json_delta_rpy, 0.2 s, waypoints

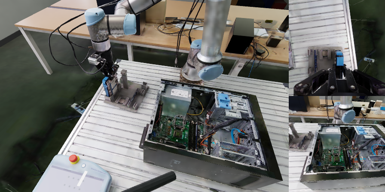R 290 -459 151, 0 0 -100, -14 -99 0, 27. Camera 830 -130 674, -64 -16 -75, -24 97 0

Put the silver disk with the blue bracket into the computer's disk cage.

{"arm": {"position": {"x": -0.1, "y": -0.1, "z": 42.0}, "rotation": {"roll": -0.2, "pitch": 0.3, "yaw": 0.3}, "grip": 0.01}}
